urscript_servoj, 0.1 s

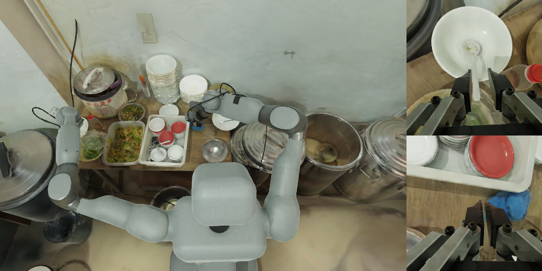R joints 59 79 -97 79 77 -32 -35, 567 95 148, 23 31 -92, 97 1 25, 8. L joints -36 -20 67 -55 -143 32 -55, 578 757 153, 39 39 -83, 86 -48 17, 19. Camera -144 43 1189, 52 0 -85, -3 -100 -1
servoj([1.0340, 1.3871, -1.6976, 1.3853, 1.3470, -0.5574, -0.6178]) # right
rq_move(234) # right
servoj([-0.6358, -0.3415, 1.1729, -0.9669, -2.4913, 0.5520, -0.9582]) # left
rq_move(206) # left

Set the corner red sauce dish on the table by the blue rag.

servoj([1.0228, 1.4247, -1.6913, 1.3884, 1.3906, -0.5288, -0.5652]) # right
rq_move(237) # right
servoj([-0.6405, -0.3425, 1.1821, -0.9659, -2.4932, 0.5486, -0.9568]) # left
rq_move(205) # left
